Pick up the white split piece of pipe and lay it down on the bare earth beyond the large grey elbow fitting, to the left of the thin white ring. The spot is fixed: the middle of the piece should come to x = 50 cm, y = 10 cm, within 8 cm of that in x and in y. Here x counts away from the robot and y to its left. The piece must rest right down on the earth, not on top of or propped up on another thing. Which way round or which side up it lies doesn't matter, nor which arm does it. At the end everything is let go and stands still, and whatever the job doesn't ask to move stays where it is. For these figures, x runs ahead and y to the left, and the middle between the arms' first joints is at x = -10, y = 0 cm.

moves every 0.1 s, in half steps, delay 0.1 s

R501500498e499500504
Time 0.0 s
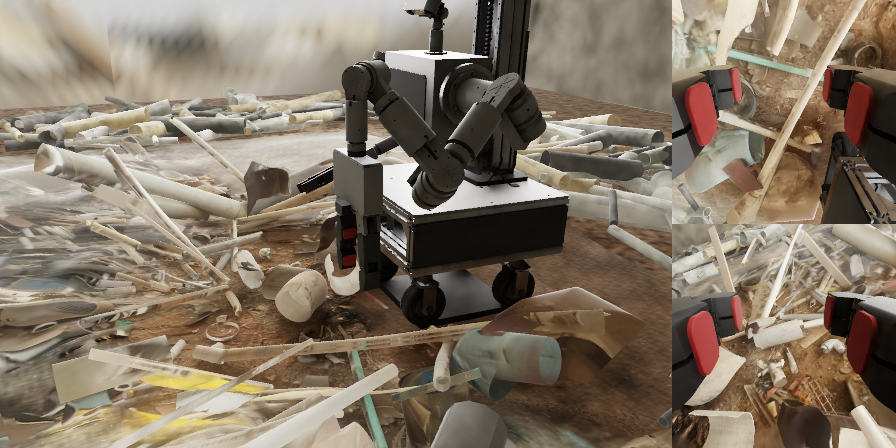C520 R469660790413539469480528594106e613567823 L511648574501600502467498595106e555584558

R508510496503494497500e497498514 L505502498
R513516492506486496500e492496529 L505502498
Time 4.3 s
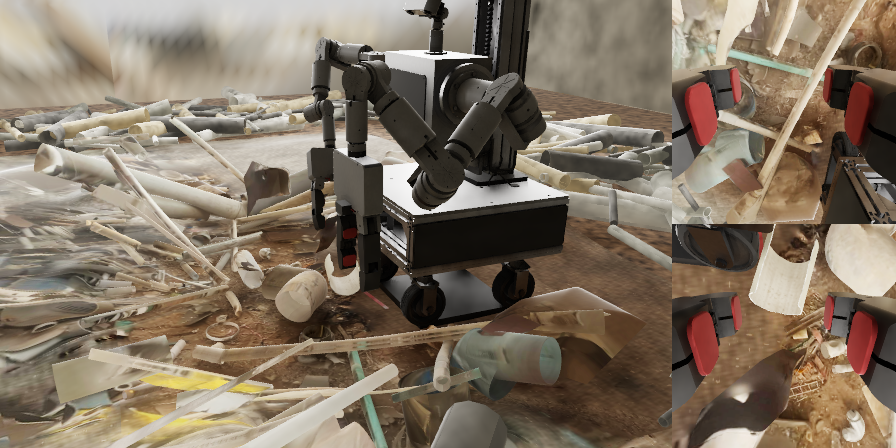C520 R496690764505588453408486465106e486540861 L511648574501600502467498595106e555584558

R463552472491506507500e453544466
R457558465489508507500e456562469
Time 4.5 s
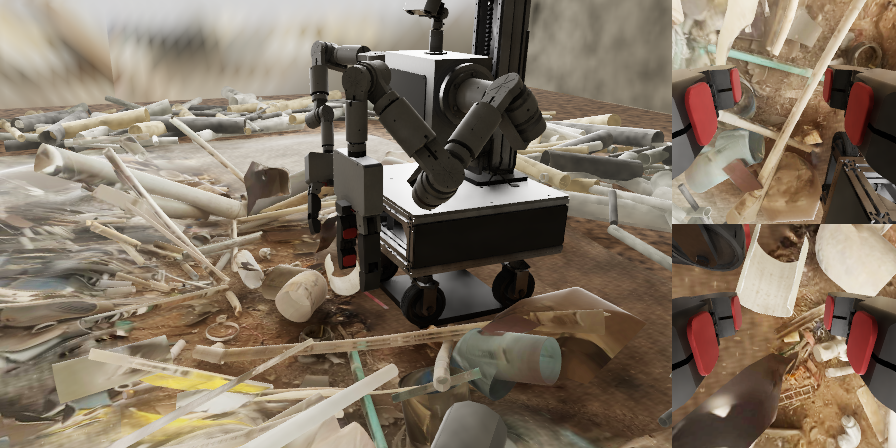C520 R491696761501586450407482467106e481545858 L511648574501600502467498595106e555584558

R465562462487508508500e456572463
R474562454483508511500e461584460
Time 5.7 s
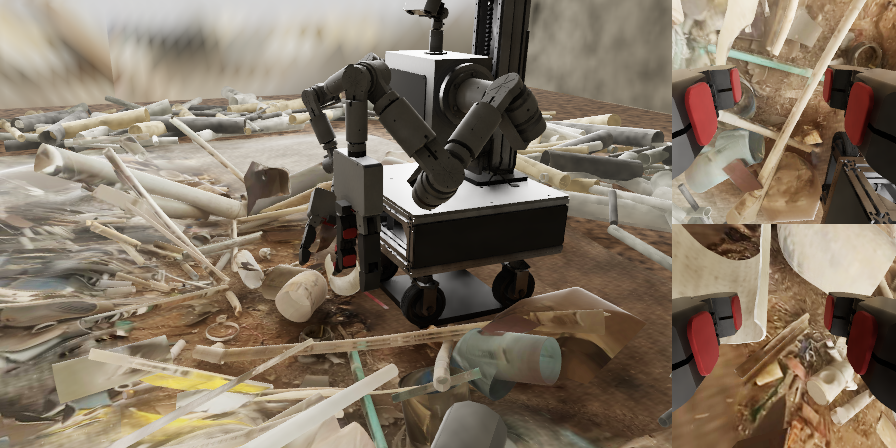C520 R483719744480571432408463489106e475584845 L511648574501600502467498595106e555584558

hold
hold
R503500499500500500460
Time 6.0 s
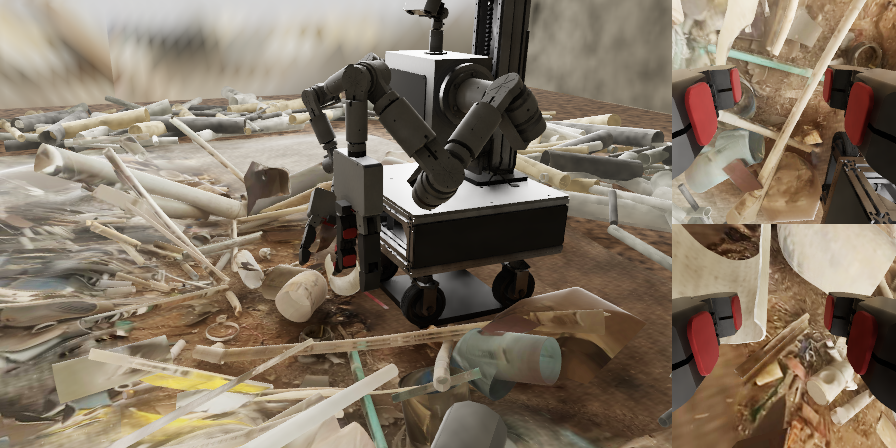C520 R483719744480571432408463489106e475584845 L511648574501600502467498595106e555584558

R507500498500500500460
R507500498500500500460
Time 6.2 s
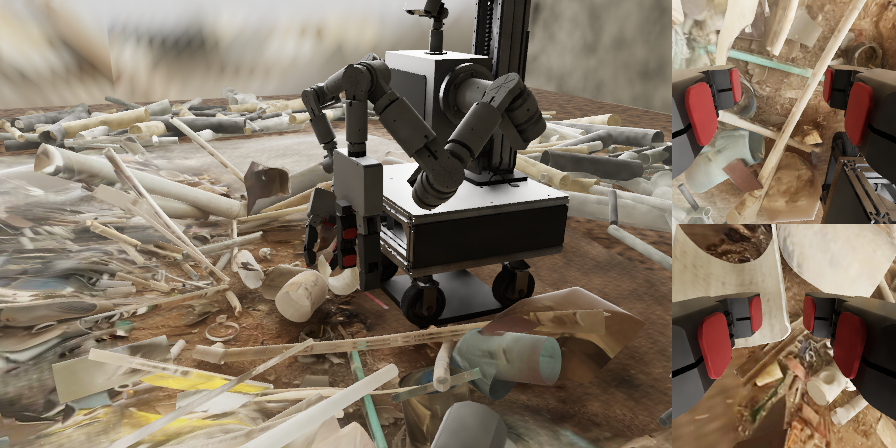C520 R484719744479570432408463489062e475584845 L511648574501600502467498595106e555584558

R507500498500500500460
R505500498500500500483
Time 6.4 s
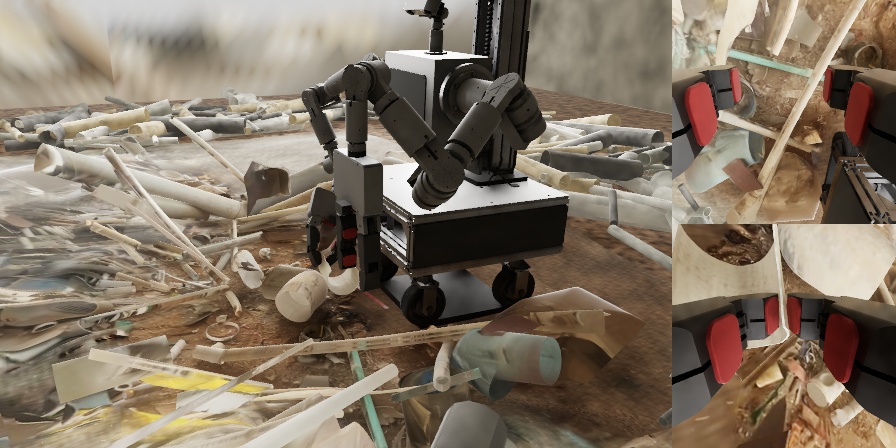C520 R484719744479570432408462489018e475584845 L511648574501600502467498595106e555584558

R504500499500500500483
R504500499
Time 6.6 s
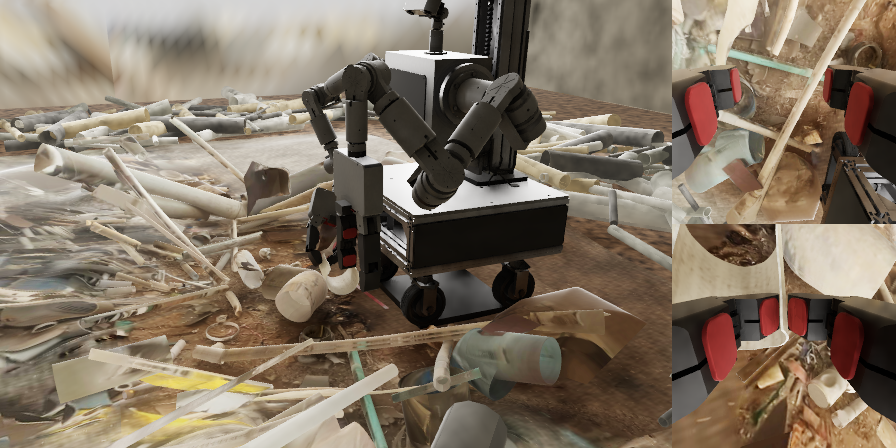C520 R485719743479570432408463489002e475585845 L511648574501600502467498595106e555584558

R505500498
R507500498
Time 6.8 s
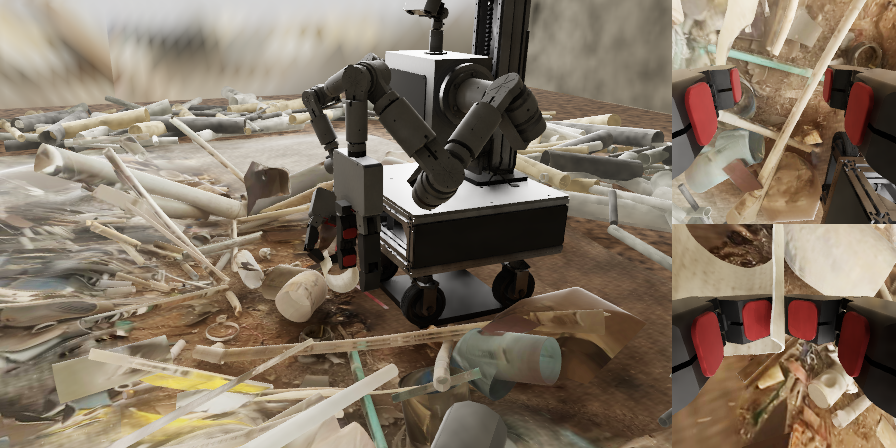C520 R485719743479570432408462489002e475585845 L511648574501600502467498595106e555584558

R507500498
R507500498
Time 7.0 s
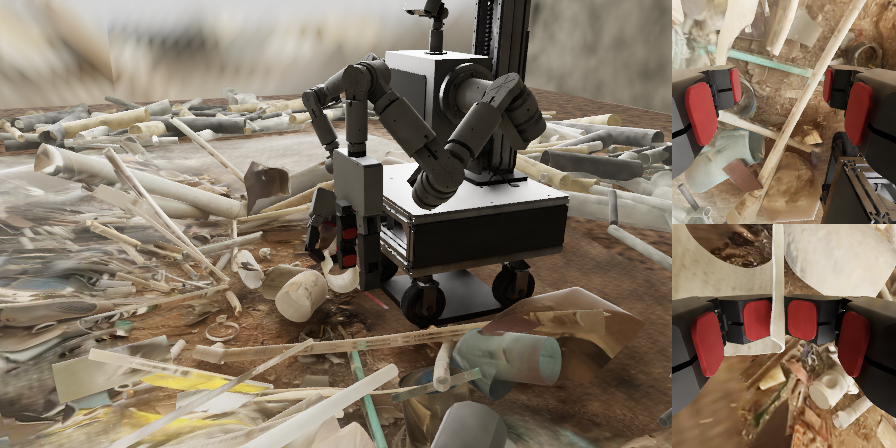C520 R486719743479570432408462489002e476585845 L511648574501600502467498595106e555584558

R505500498
hold
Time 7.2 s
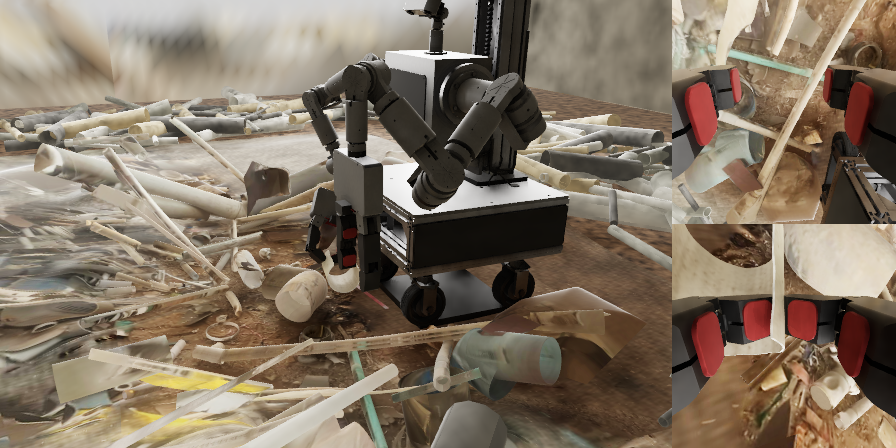C520 R486719743479570432408462489002e476586844 L511648574501600502467498595106e555584558

hold
hold
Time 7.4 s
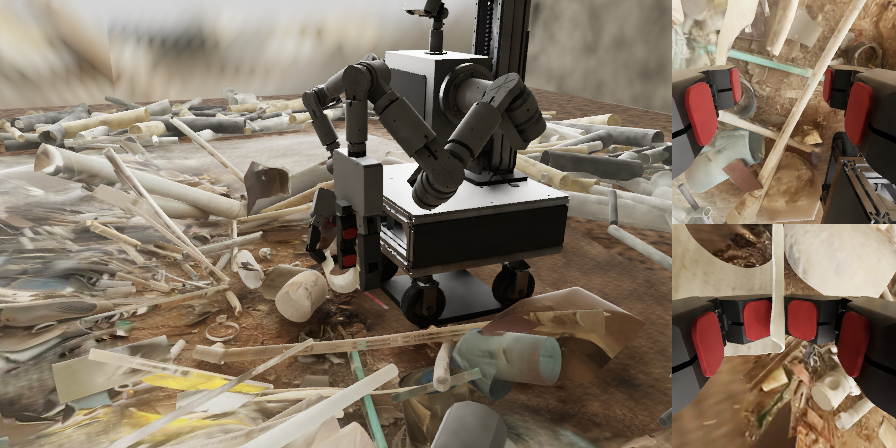C520 R486719743479570432408462489002e476586845 L511648574501600502467498595106e555584558

hold
R492492504e500488506
R473468516501500498499e496452524
R451438529504502495499e497406544
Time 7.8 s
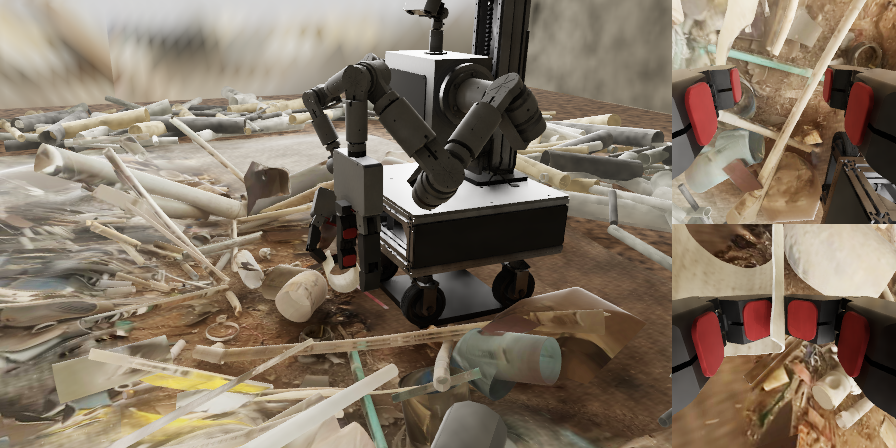C520 R487717745481571433407465488002e476581847 L511648574501600502467498595106e555584558

R433410539506504496499e511372559
R431394545506504496499e533360567
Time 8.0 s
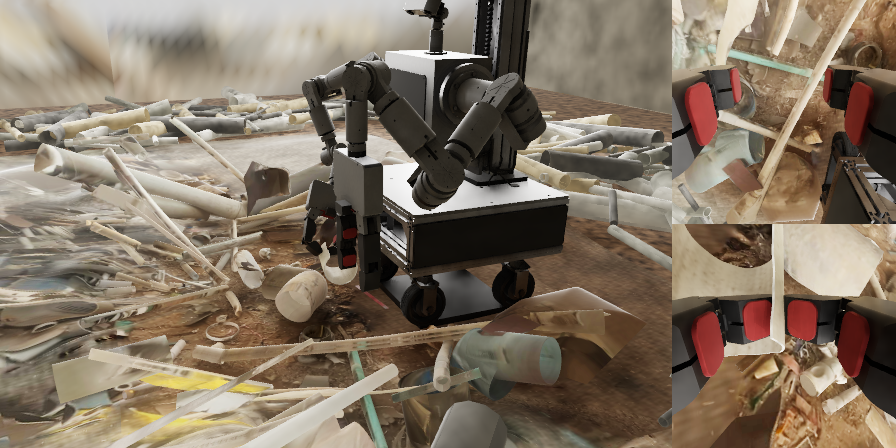C520 R479707748481573434406466490002e477569853 L511648574501600502467498595106e555584558

R432388546507506498499e556366569
R441396545508506503499e571388562
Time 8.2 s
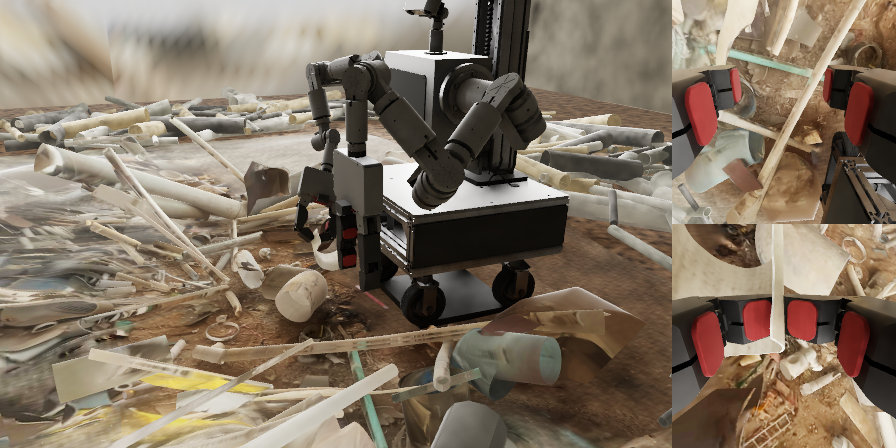C520 R472695753481575436406468491002e482555860 L511648574501600502467498595106e555584558

R455416537505506504499e570420549
R474450525503504503499e547456530
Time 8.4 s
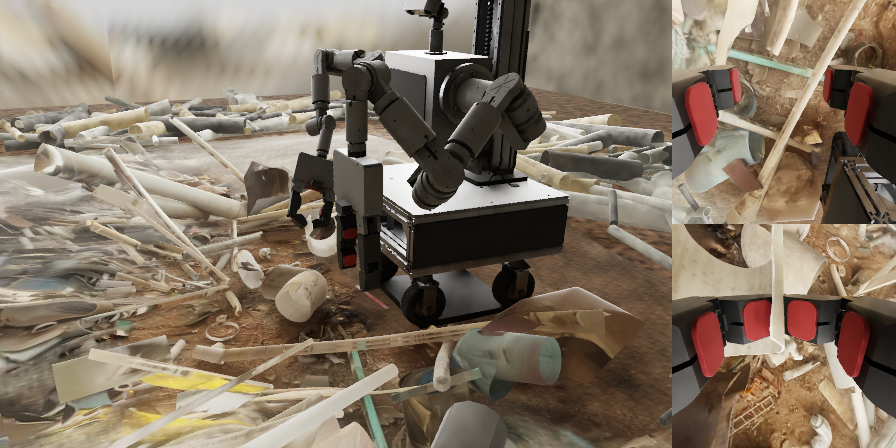C520 R467685757478575438406467492001e488546865 L511648574501600502467498595106e555584558

R492482510e517484511
R499496504
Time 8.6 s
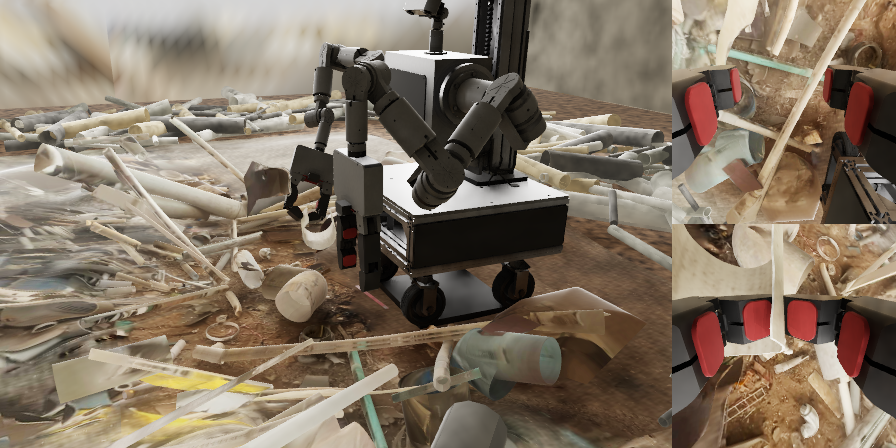C520 R466683758477575438406466493002e491544867 L511648574501600502467498595106e555584558

hold
hold
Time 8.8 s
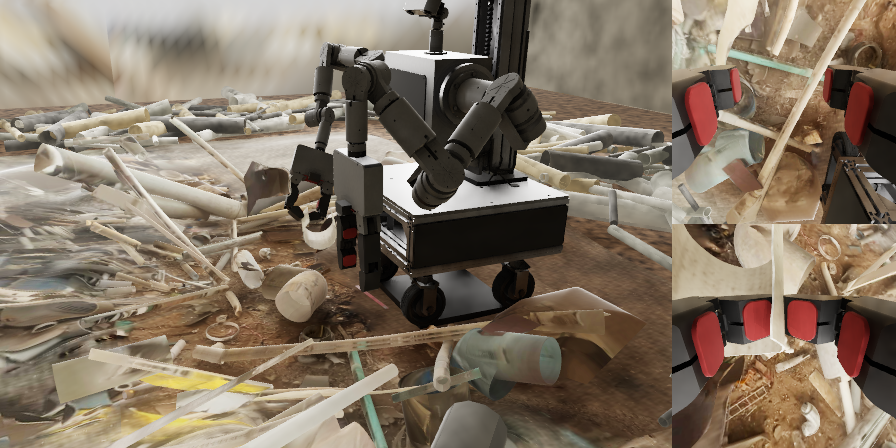C520 R467683758478576439406466493002e491543867 L511648574501600502467498595106e555584558

hold
hold
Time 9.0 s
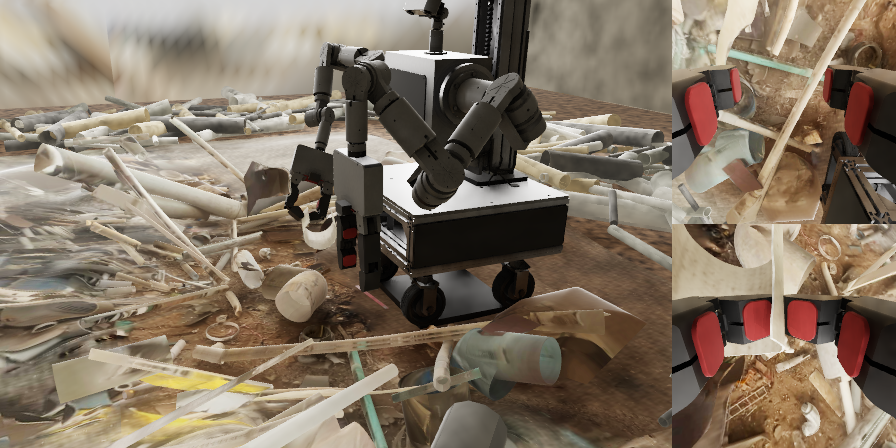C520 R467683758478576439406466493002e491543867 L511648574501600502467498595106e555584558

R498500495e496502499
R491502484499502497499e486508491
R483506470e475514482
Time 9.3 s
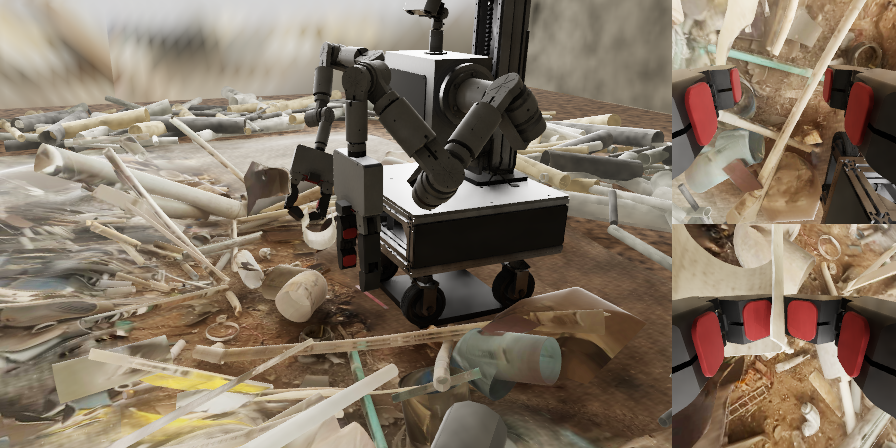C520 R466684757478576439406467493002e490544866 L511648574501600502467498595106e555584558

R474506454497504497499e463518474
R467504439494506494499e452522463
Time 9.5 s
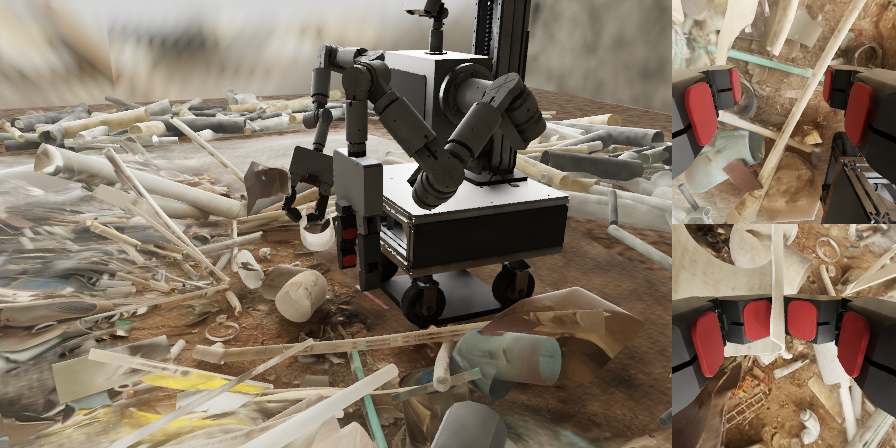C520 R463684752478575438406468494002e486546863 L511648574501600502467498595106e555584558

R461504426494504494499e445520452
R454502415496504494499e439518440
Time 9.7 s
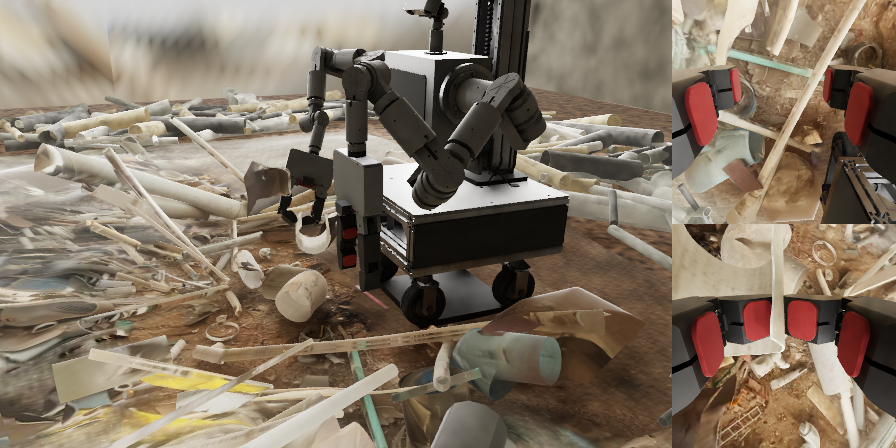C520 R459685745479575437405470496002e481548858 L511648574501600502467498595106e555584558

R451498406496504492499e437514428
R449492394496504494499e437508416
